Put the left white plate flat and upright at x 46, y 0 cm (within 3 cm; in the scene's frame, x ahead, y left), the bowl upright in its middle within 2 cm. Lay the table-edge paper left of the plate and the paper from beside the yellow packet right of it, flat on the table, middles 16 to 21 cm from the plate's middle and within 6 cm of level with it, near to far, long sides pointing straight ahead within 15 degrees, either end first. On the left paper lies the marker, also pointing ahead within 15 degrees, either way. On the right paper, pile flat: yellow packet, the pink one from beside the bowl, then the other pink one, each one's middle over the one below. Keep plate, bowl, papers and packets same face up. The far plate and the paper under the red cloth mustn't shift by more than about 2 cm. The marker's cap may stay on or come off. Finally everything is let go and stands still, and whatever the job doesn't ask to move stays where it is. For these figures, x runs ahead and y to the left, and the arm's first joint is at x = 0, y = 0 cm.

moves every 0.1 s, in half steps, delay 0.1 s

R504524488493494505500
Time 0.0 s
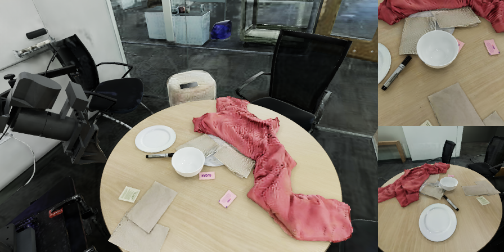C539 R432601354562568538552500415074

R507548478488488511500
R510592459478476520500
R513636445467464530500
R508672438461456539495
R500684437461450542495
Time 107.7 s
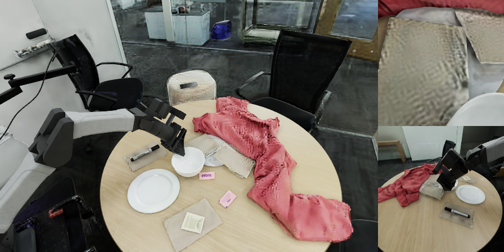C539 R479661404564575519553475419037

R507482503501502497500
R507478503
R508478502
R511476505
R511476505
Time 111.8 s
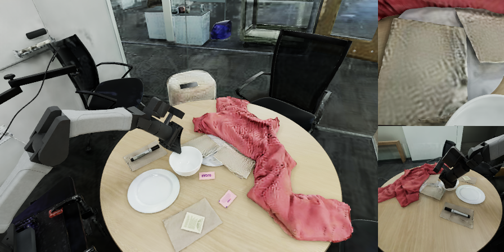C539 R477654403564574522554477419005

R451390468515504480495
R425442452506504488495
R412488449501504494495
R409512449
R412512449498506497495
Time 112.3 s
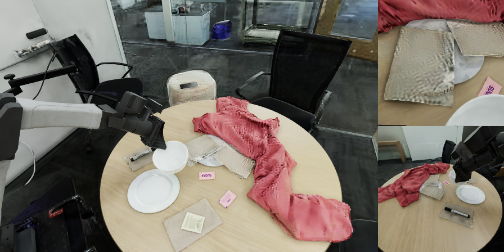C539 R461644393567569528554480418005

R427508453498506494495
R443504459499508491495
R469516473495508493495
R486532480490508500495
R503534491490508500495
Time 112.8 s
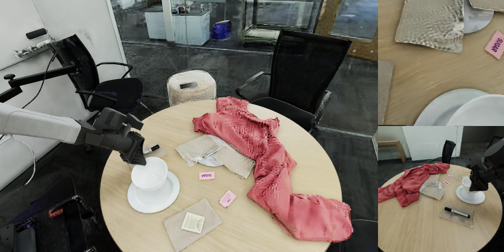C539 R446651384564572526555480419005

R507540493487508499495
R506546491486508500495
R506550491486506500495
R508540494487506499495
R508532494489506498495
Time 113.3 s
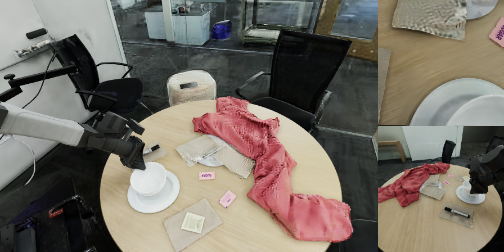C539 R445656383562575523556479420005

R509526496491506497495
R511520498492506496495
R512514499494506495495
R513508501494506495495
R513510501494506495495
R513508501494506495495
R513510501494506495495
R513510501494506495495
R513508501494506495495
R513510501494506495495
R513508501495504493495
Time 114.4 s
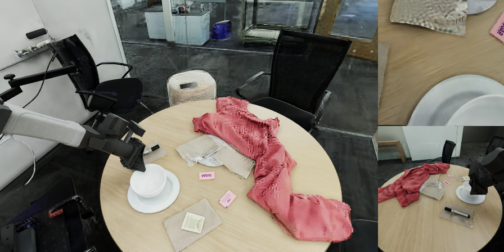C539 R445658382562576521555477419005

R512502504498504494495
R511500505
R508498504
R505498504
R502498503
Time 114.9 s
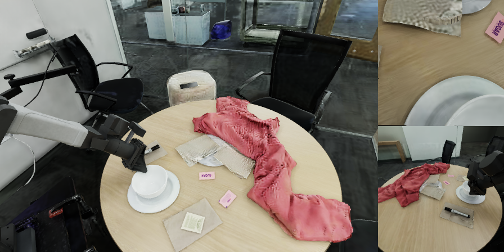C539 R446658383564574519553474419005

R502498503
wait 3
R501498502500498500532
R501498502500498500532
R500500500501498502526
R495504496499498503505
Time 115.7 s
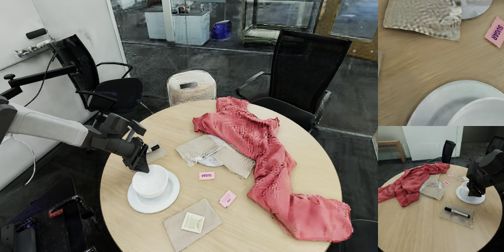C539 R447657384565573519552475419038

R494506495
R494506495
R492506496
R492506496
R496478501503500498500
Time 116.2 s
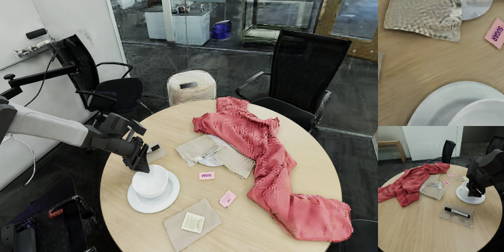C539 R447657384565573520553475419037

R501448504510500493500
R513402508519500485500
R524360513529500475500
R564398497523520491500
R602458476515540514500
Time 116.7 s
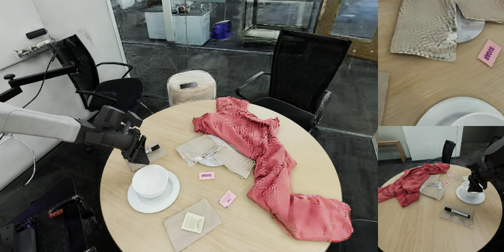C539 R451643386570566526551479417037

R635518460509556530509
R648550461511562536509
R624556472513556533512
R609542485514548524507
R581522498515536514512
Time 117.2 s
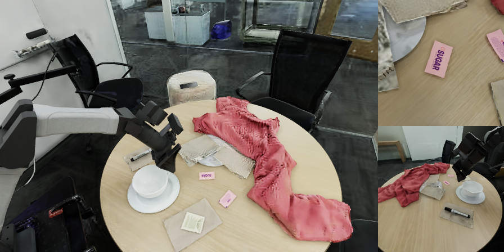C539 R477650376556583500522485403055

R562512506515528507507
R535506508509518503500
R517506507508512502500
R508508504506508501500
R504510502504506502500
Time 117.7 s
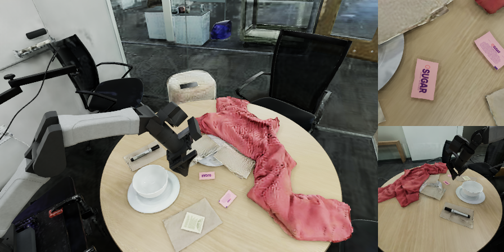C539 R484651377554584499512491401063

R504510499
R504510499
R503510498
R503506498
hold
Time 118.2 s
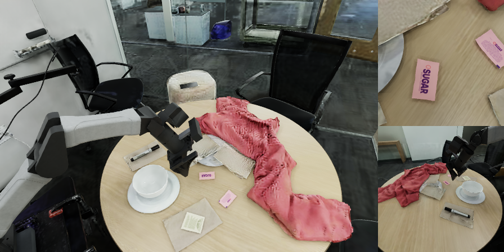C539 R484652377553584498510492401063

hold
hold
hold
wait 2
R534512511505502482500
R568522524509506467500
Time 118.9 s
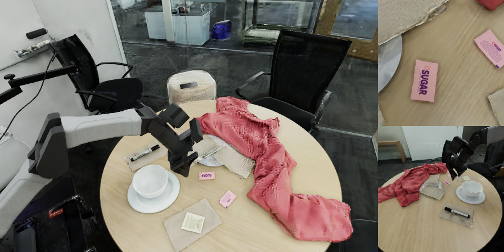C539 R487651378557582500509494401063

R594544527510512454500
R599576517506518452500
R562606498497516471500
R524622481488514494500
R496602473486510505500
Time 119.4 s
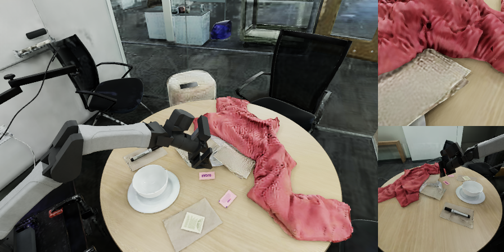C539 R507657387581559506503505400063

R494566480488506504500
R497528485493506500500
R498516487494504499500
R496524488493504500500
R493532486492504503500
